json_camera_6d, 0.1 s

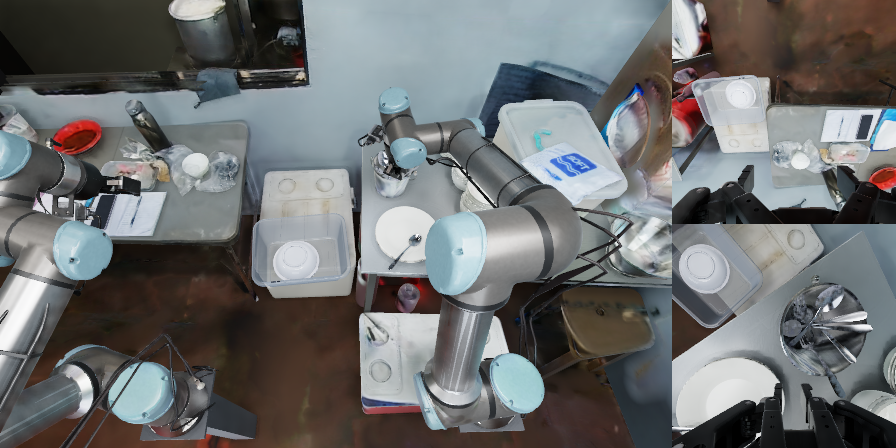R 204 -160 1139, 22 44 87, 59 -77 25, 23. L -487 -72 810, -2 8 100, -100 1 -2, 88. Camera 1054, -2 -55 -84
{"right": {"position": [0.204, -0.160, 1.139], "rotation": [-0.776, -0.463, 0.429, 0.593, -0.767, 0.245], "gripper": 0.023}, "left": {"position": [-0.487, -0.072, 0.810], "rotation": [0.009, 0.997, -0.082, -1.000, 0.008, -0.017], "gripper": 0.088}}

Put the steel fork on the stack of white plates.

{"right": {"position": [0.196, -0.213, 1.170], "rotation": [-0.979, -0.198, 0.047, 0.201, -0.905, 0.374], "gripper": 0.014}, "left": {"position": [-0.487, -0.072, 0.810], "rotation": [0.009, 0.997, -0.082, -1.000, 0.008, -0.017], "gripper": 0.088}}
